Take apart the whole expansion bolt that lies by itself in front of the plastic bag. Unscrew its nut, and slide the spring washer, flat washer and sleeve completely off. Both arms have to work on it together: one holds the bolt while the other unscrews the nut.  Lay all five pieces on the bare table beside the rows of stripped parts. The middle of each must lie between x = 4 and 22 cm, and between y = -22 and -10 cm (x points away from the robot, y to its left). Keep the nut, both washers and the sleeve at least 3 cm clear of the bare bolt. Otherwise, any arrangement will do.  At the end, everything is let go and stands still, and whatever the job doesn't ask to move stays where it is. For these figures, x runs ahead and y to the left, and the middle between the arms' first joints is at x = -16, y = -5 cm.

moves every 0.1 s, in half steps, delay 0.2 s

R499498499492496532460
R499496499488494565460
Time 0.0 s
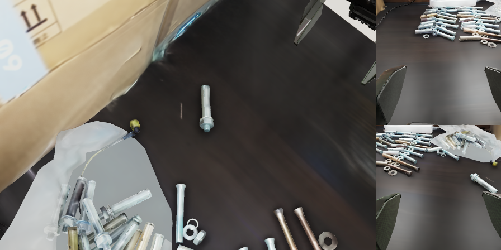C563 R540620328441530425422501562082e597588393 L586623278422531446443497582082e654589329

R499498499492494583460
R500498497499494585471
R490500496510496574483
R480504494519500563494
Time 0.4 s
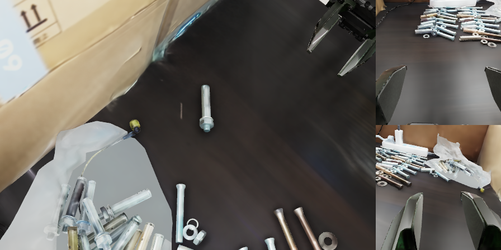C563 R537619326436498423427472562026e595594389 L586623278422531446443497582082e654589329

R459506489538504536500
R442510486554508515500
R420514486570512477500
R410520487577514447500
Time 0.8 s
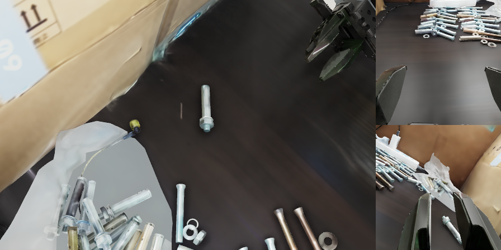C563 R532619324438495422438442553021e590601384 L586623278422531446443497582082e654589329

R405530497589518422500
R411542509596520409500
R422558531586526422500
R433566546569534439500
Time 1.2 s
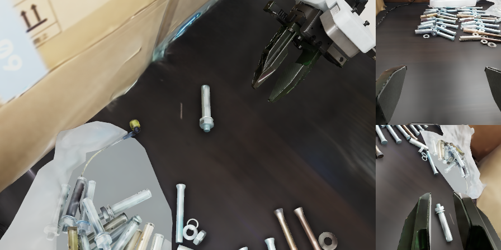C563 R517624318447554435418447522021e578607375 L586623278422531446443497582082e654589329

R458584549556530451500
R465576539547522463500
R478546527530514479500
R486518517513508493500e475488497
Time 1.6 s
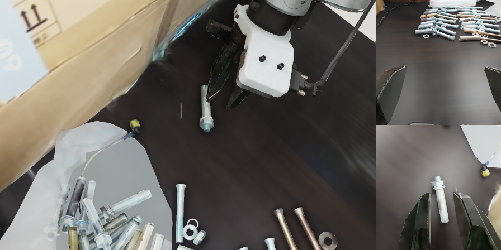C563 R508635324464588468407468517021e553608366 L586623278422531446443497582082e654589329

R490500507e486492505
R492492500
R493492496
R489490500
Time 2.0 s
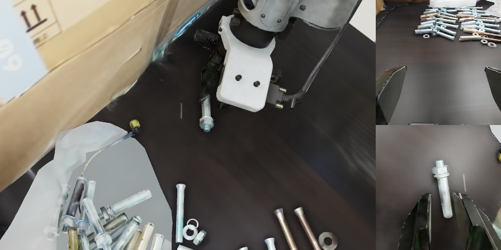C563 R508639326467591475406471517021e549607365 L586623278422531446443497582082e654589329

R489492500
R492494500
R494496500
hold
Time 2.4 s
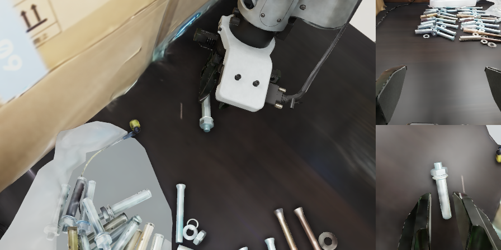C563 R507638326466590474406470518021e549607365 L586623278422531446443497582082e654589329

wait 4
R499508501506500492500
R497518503512500486500
R497524503512500486500
R501526504510500487500
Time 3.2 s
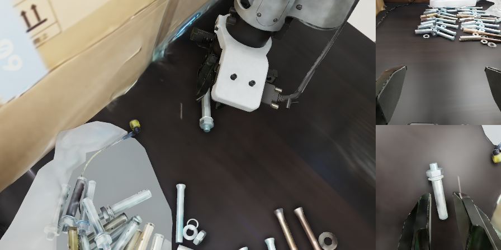C563 R506638326467591476406471519021e548606364 L586623278422531446443497582082e654589329

R501518501507498493500e486490503
R500514500e486490505
R504512499
R506510497
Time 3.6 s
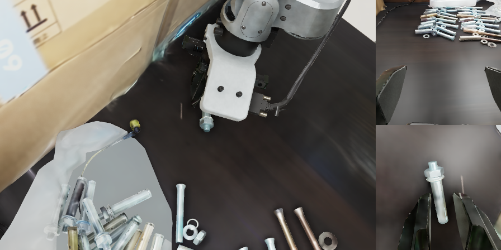C563 R505641327472594481405475517021e545605363 L586623278422531446443497582082e654589329

R507510499500500497492
R506510500500500497492
R506510500500500497484
R506510503501500496487
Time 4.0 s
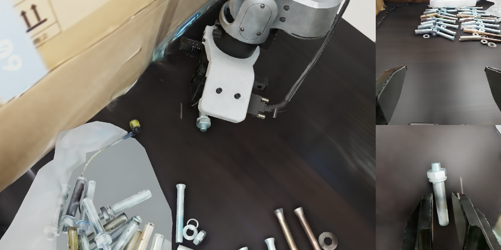C563 R505642326471594481405474517014e544604363 L586623278422531446443497582082e654589329

R507510502501500496491
R507508502501500496491
R508508503501500496491
R508498503499500499491
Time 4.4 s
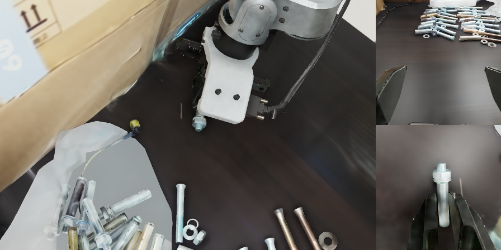C563 R504642326471594481405474517011e544604363 L586623278422531446443497582082e654589329

R507486502496500501491
R509460497484498515491e504498527
R503436492474500531491e515504536
R500446486478498527491
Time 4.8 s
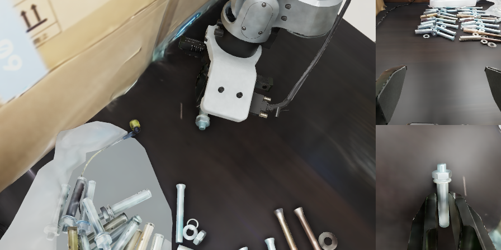C563 R506640327470593479405474518011e545604365 L586623278422531446443497582082e654589329

R499468487486498514491
R493486496496500507491
R494492497
R496492496
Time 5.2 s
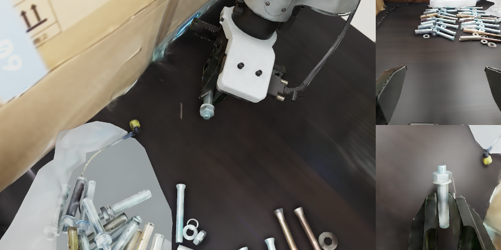C563 R506635326461587470408466521011e547604368 L586623278422531446443497582082e654589329

R496492496
R496494499
R497496500
R497496500
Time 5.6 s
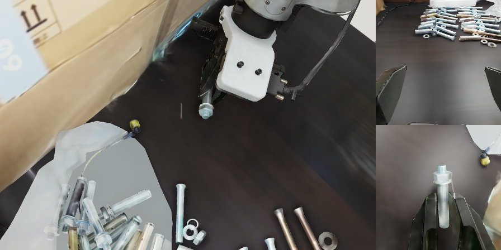C563 R506634325461587470408466521011e547605368 L586623278422531446443497582082e654589329

hold
hold
hold
R506492500489496505491 L483494511476522487460
R510484499476492510491 L466486522449542474460
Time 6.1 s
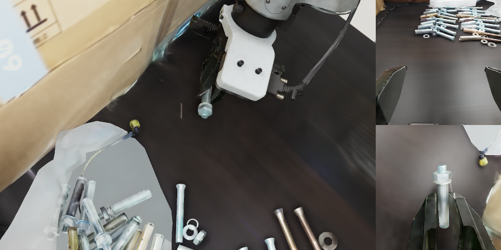C563 R506634325460587470409465521011e548605369 L586623278422531446443497582082e654589328

R521474493464488512491 L443476536426560466462
R523464489459484515491 L427472546417566466481
R530456485460476522491 L416472554410570470493
R533452482464466529491 L413472557406572475500
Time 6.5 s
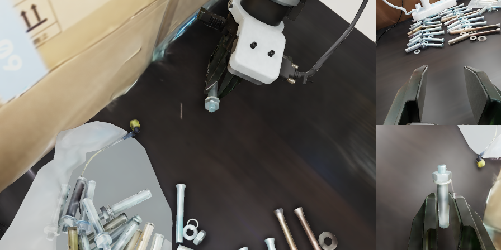C563 R508632326457580457410464522011e555607373 L580620281414528458467530589034e655592323

R537450472468456542491 L410476559400572483500
R543452467471450550491 L410480559397570489500
R549456458474448559491 L413490560397568497500
R552460456475450560491 L417498561397568503500
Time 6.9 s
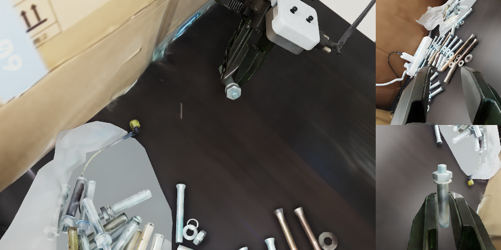C563 R513626325453561436415450514011e568607380 L563614289403521485508579561030e650602310

R553468454476454562491 L424508557399564511500
R556476451478458563491 L430512551402562517500
R553486457479464565491 L441516543409558524500
R551492461481468563491 L450518537416554528500
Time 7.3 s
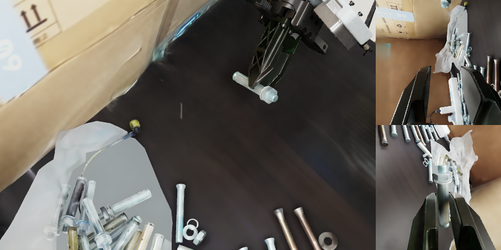C563 R519618317456529415443418501011e574603387 L546611300402514517512599488030e636610292

R544498468485476559491 L463520528449544522500
R537500472485480556491 L470516521479538515500
R524504485491488534491 L483510508497522506500
R517508495497494511491 L492506500499508501500
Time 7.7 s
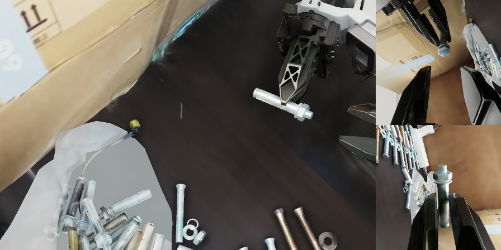C563 R525615310463504407481402504011e574603387 L538613306409509541488588454030e626610282

R510506502 L497498497
R507504502497500494491 L496494496
R507502502497500494491 L496494496
R506504503497500494491 L496492496
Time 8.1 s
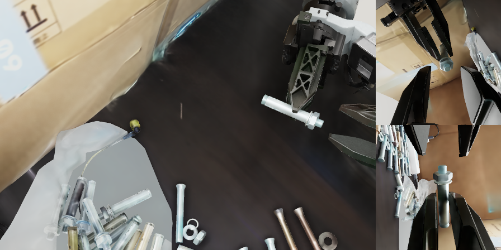C563 R526616309465500406489401504011e573604386 L537615306411510545487588454030e623609280

R504502501497500494491 L496494496
L496494496
L497496494
L499498496
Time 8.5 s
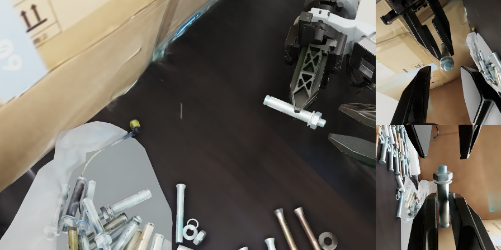C563 R527616309466500406487401505011e573604386 L537614306411509545486588454030e623609280

L499498496
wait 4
L493502501500504500495
L487504504499506499495
L481506510499510499500
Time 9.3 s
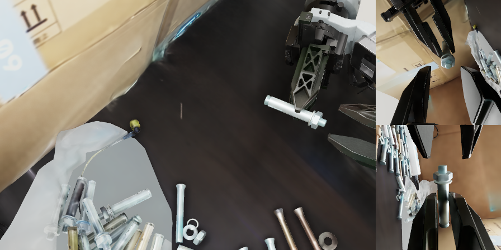C563 R527616309466500406486401505011e573604386 L536614305411509544486587454028e622609280

L483508517499512499500
L486508514499510499500
L491508511499506499500
L496506510
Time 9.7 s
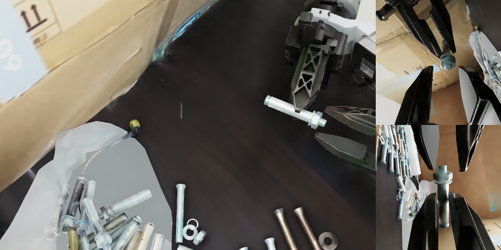C563 R527616309466500406486401505011e573604386 L533614306413509548483587453026e618609279

L500504508
L501502507
L500502506
L500502506
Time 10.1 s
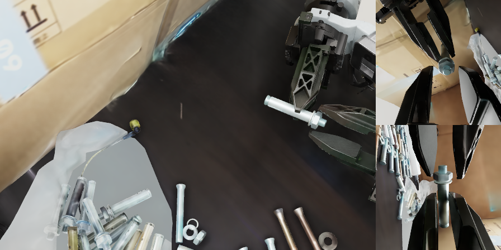C563 R527616309466500406486401505011e573604386 L532614307413510549483587453026e617609279

L500502506
L501502504
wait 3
L500500500500500500480
L500500500500500500480
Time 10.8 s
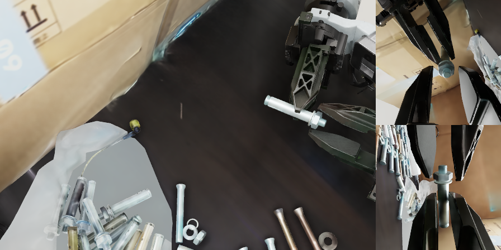C563 R527616309466500406486401505011e573604386 L532615307414510550483587453026e617609279

L500500500500500500491
L500500500500500500491
L500500500500500500491
R500500500500500500514
R500500500500500500512
R493502501500502500509 L500500500487500507490
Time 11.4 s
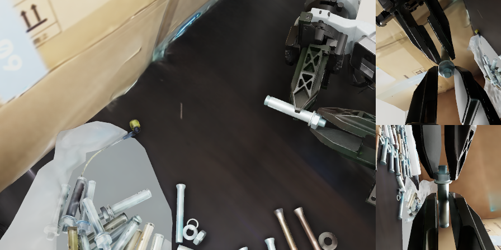C563 R527616309466500406486401505012e573604386 L532615307414510550483587453015e617609279

R487502501 L501500499474500514490
R479504501501504501500 L504496499457500522490
R472502502503506503500 L504496499449500528490
R469504502503508503500 L504496499442500529490
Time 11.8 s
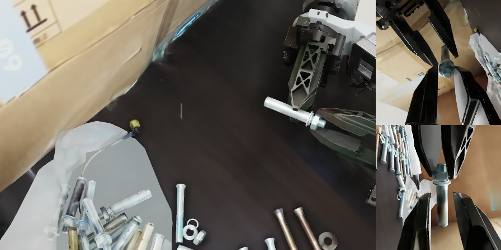C563 R526617309465500406486401505021e573604386 L532615307413511549478579442015e617608278

R467506504504508501500 L504496499440502530490e499466456
R470506504504506501500 L504494499447502526490e488446436
R473504501503506500500 L504494501459502523490
R482502501 L504498510481500512490
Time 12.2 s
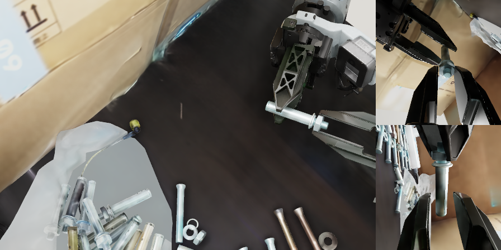C563 R521617310462501408487401504021e571605385 L533615305412515545467547419015e617605274

R489502503 L506502506494498506490
R494500503
R493500501 L500494497
R494498500 L499496496
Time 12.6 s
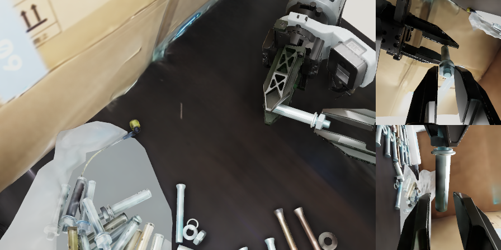C563 R520618310461502408486401504021e570605385 L534615307411514544464540416015e615599268

R496498501 L499494496
R496498501 L499496496
L500496497
L500496497
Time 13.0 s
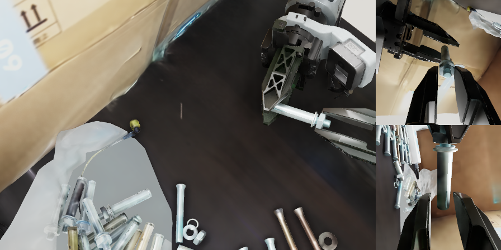C563 R519618310460502408486401504021e570605385 L534615307411514544464540415015e615599268

L499498499
hold
hold
hold
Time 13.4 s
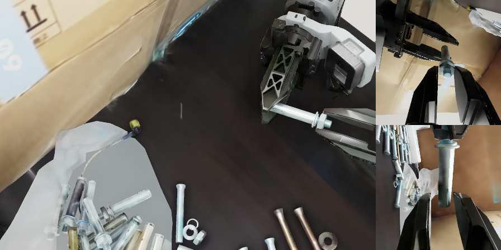C563 R519618310460502408487401504021e570605385 L534614307411513544464539415015e615599268

hold
R501498501
R504498501
R504500501
Le487484487
R501502501500500500480 Le486480486
R501502501500500500480
R501504501501500501491 L504504501527496485490
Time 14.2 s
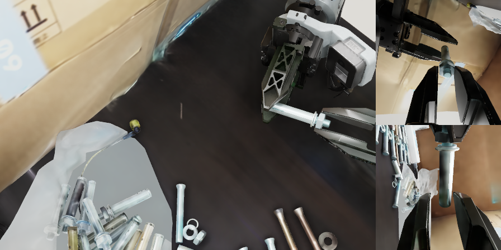C563 R519617310460501408487401504016e570605385 L533614307411513544464538415015e614599267

R501502501501500501491 L503504500551494472490
R500502500500500500491 L500500500588488456490
L500500500610484446490
L500500500623482440490
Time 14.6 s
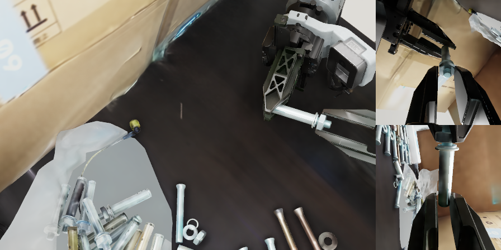C563 R519618310460502408487401503010e570605385 L533615307411513543474564428015e615599267

L500498500625482440490
L500498500625482440490
L500498500625482440490
L500498500624482438490
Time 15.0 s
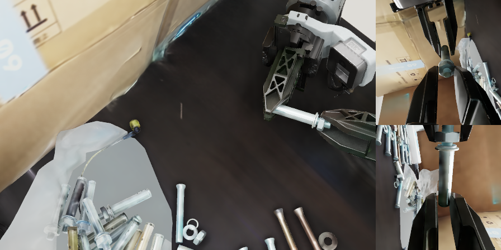C563 R520618310460502408487401504010e570605385 L534615307410512542510599492015e617602270

L500500500624484438490
L499500501625484440490
L499500501625484440490
L500500503624484438490
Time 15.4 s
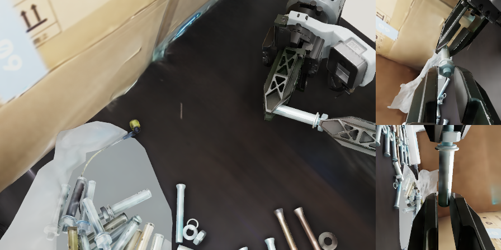C563 R520618310461502408487401504010e570605385 L534615307409513540538568563015e619606275

L500500503624484438490
L501500504624486438490e497526542
L501502504624486438490e491526545
L503500506604490449490
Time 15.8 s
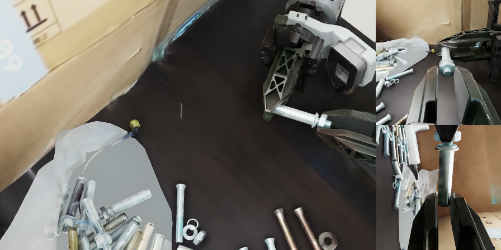C563 R519618310460501408487401504010e570605385 L534615307409514539538489592015e620610281

L503500506584494457490
L501500507548498475516
L501498507521502488516
L501498510480508508512
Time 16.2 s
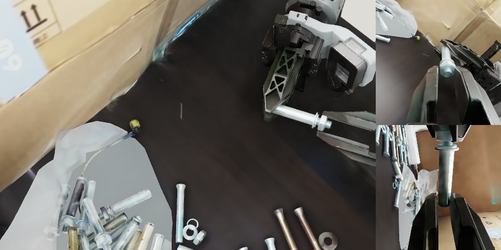C563 R519618310460501408487401504010e570605385 L534615307410515540521434572018e619613287

L502498523452518522500
L502498525415524538500
L501498527395526547500
R500496500 L502502525382528551500
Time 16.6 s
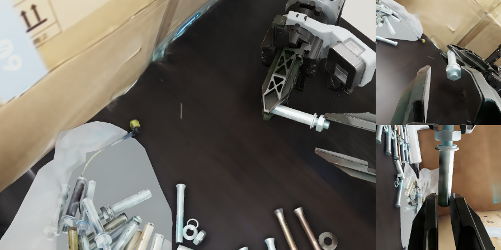C563 R519618310460503408487401503010e570605385 L534615304408515537527454584031e620612285

R500496500 L504504527379528551500
R501496499 L504510524379526551500
R501496499 L504514521378524549500
R503496497 L503518517378522549500
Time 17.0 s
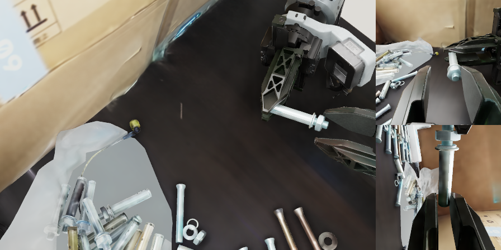C563 R519618310459503409487401503010e570605385 L533613305409511539540530586031e620609279

R503496497 L504522513378520546500
R504498499 L501522507378518546500
R506498497 L501522501376516548500
R506498497 L499522496378516549500e489482480
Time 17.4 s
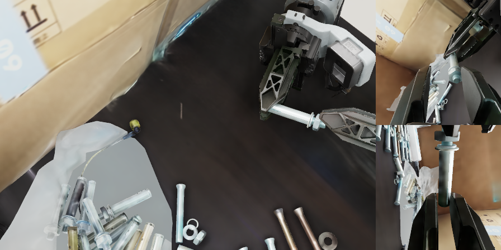C563 R519618311459503409487401503010e570605385 L533612308410509542529584546031e619606274

R504498499 L496520490376514550500e490486484
L496516490376514553500
R491508506 L499504504378520555500
R493508504 L500506506395516547500
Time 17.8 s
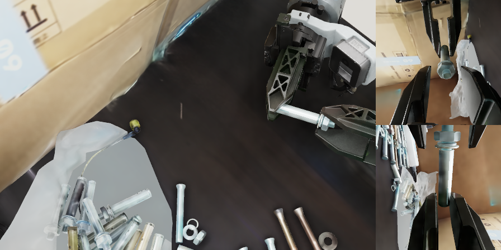C563 R520617310462500408487401505010e570605385 L533614306410511543496594466031e617603271

R494506503 L500502503410514540500
R496504501 L500502503446508525500
L500500500474504511500
L499498501493502504500
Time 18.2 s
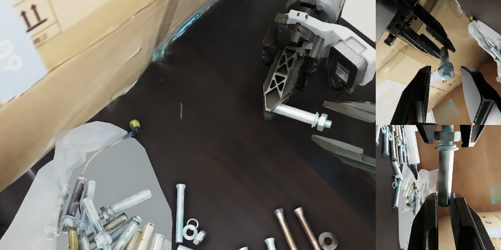C563 R519618310460502408487401504010e570605385 L533615307411514543472560425031e616601269

hold
hold
L500500500499500499476
L499498499501498499476
